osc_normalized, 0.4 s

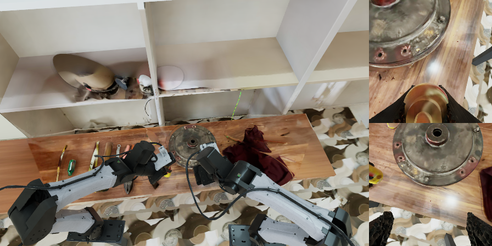R 202 -108 172, 50 25 -83, 37 -93 -5, 81. L 223 43 96, 29 -61 -73, -89 -46 2, 26. Camera -128 -43 963, 55 2 -83, 4 -100 -1

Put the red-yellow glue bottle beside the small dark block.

[0.124, -0.550, 0.000, -0.094, 0.178, -0.201, -1.00, -0.107, -0.059, -0.231, 0.006, 0.002, -0.009, 1.00]
